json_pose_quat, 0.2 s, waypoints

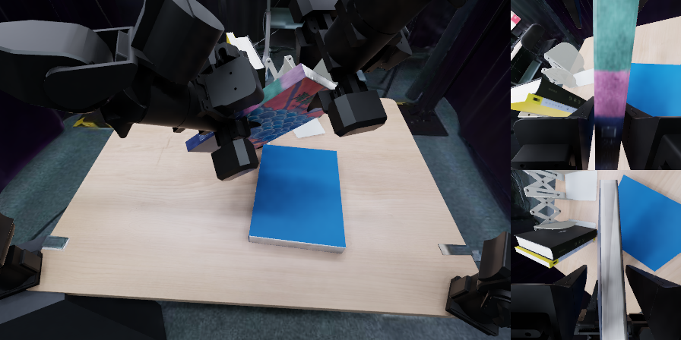R 214 -93 250, 38 30 -88, -82 -33 -47, 47. L 208 -11 201, 57 -58 -58, -82 -34 -47, 15. Camera -119 -38 465, 64 4 -77, 6 -100 0
{"right": {"position": [0.214, -0.093, 0.250], "rotation": [0.236, -0.813, 0.527, -0.079], "gripper": 0.047}, "left": {"position": [0.208, -0.011, 0.201], "rotation": [0.040, 0.679, -0.575, 0.456], "gripper": 0.015}}

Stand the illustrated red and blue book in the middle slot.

{"right": {"position": [0.214, -0.092, 0.248], "gripper": 0.005}, "left": {"gripper": 0.000}}
